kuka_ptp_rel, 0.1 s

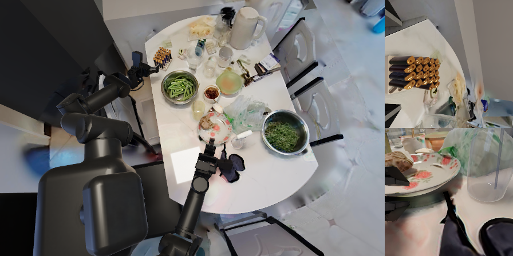R joints -27 0 64 -70 -111 4 -30, 391 234 27, 35 70 -62, -29 -55 -78, 25. L joints 48 27 45 -90 58 1 13, 133 773 100, 51 75 -41, 83 -56 0, 107. Camera 239 8 1068, 6 30 -95, 98 -19 0

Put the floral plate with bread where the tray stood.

R: PTP_REL {A1 0.16, A2 -0.02, A3 -0.22, A4 -0.13, A5 0.12, A6 0.11, A7 -0.07}
R: GRIP(24.0)
